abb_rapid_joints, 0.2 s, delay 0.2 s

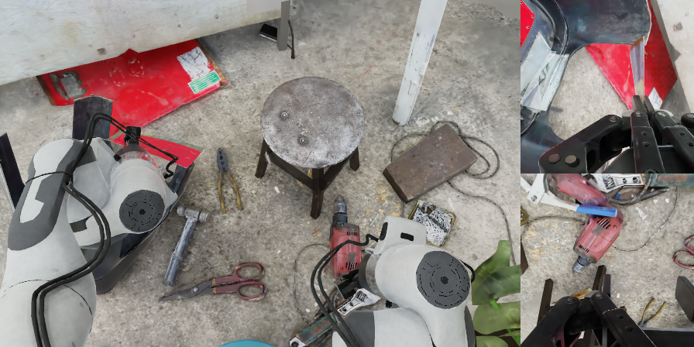R joints 23 -45 -3 -163 2 135 -25, 343 -160 294, 23 17 -96, -68 73 -4, 61. L joints 40 -28 -35 -157 58 169 26, 502 362 291, 60 44 -66, 74 0 67, 3. Camera 82 -26 1226, 41 9 -91, 22 -97 0
T_ROB_R: MoveAbsJ [23.0,-44.5,-2.5,-162.8,2.4,134.9,-24.6], vmax, fine, tool0;
T_ROB_R: g_MoveTo 60.9;
T_ROB_L: MoveAbsJ [39.5,-28.2,-35.0,-156.8,58.3,169.1,26.1], vmax, fine, tool0;
T_ROB_L: g_MoveTo 3.3;

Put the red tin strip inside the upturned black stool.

T_ROB_R: MoveAbsJ [29.6,-36.1,-3.2,-162.2,4.4,141.1,-31.4], vmax, fine, tool0;
T_ROB_R: g_MoveTo 61.4;
T_ROB_L: MoveAbsJ [37.0,-19.0,-26.6,-152.4,52.4,164.8,42.7], vmax, fine, tool0;
T_ROB_L: g_MoveTo 0.2;
